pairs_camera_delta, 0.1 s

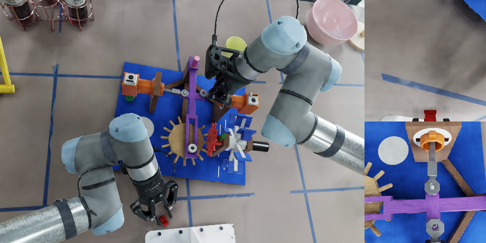R 90 -80 828, -38 30 88, 9 -93 36, 14. L -54 266 788, 23 83 51, 84 -44 33, 34. Camera 850, 20 -33 -92

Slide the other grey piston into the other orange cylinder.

R: position x=-1 y=+1 z=+3 rotation rx=-0.4 ry=+2.3 rz=-0.9 grip=-14 | L: position x=+1 y=+2 z=+1 rotation rx=-0.1 ry=+0.0 rz=+0.0 grip=+1
